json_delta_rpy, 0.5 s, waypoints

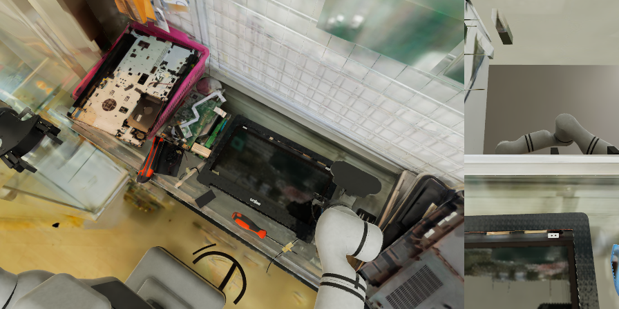R 529 -309 36, 37 1 -93, 2 -100 0, 17. L 261 175 369, -2 -96 28, -100 3 1, 52. Camera 289 -170 775, 29 19 -94, 52 -86 -1

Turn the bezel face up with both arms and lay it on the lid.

{"right": {"position": {"x": 3.3, "y": -1.5, "z": -14.1}, "rotation": {"roll": 0.3, "pitch": -0.2, "yaw": 0.1}, "grip": 0.00}, "left": {"position": {"x": 0.0, "y": 0.0, "z": -0.1}, "rotation": {"roll": -0.1, "pitch": -0.2, "yaw": -0.1}, "grip": 0.84}}
